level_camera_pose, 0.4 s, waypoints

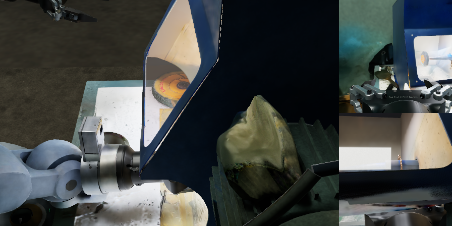R 113 434 467, 99 -10 -7, -7 0 -100, 24. L -130 326 799, 96 24 -10, -11 1 -99, 103. Camera 546, 0 59 81, 100 0 0
R528609367599490493493500400024 L467582450596524490489501401103

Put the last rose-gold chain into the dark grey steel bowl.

R529608367599490493493500400000
